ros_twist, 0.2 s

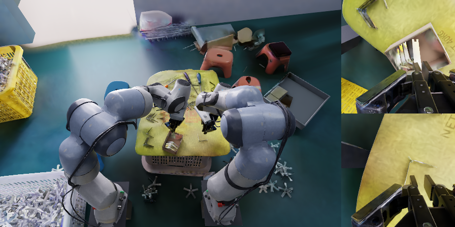R 358 -249 78, -32 21 -92, 91 36 -23, 18. L 340 -49 140, -24 15 -96, 55 -79 -26, 10. Camera -190 -26 1188, 52 -1 -85, -2 -100 0

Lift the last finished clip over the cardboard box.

right_twist: {linear: {x: -0.022, y: -0.034, z: -0.095}, angular: {x: -0.21, y: -0.21, z: -0.40}}
right_gripper: {position: 0.019}
left_twist: {linear: {x: -0.001, y: 0.006, z: -0.046}, angular: {x: 0.01, y: 0.11, z: -0.10}}
left_gripper: {position: 0.007}
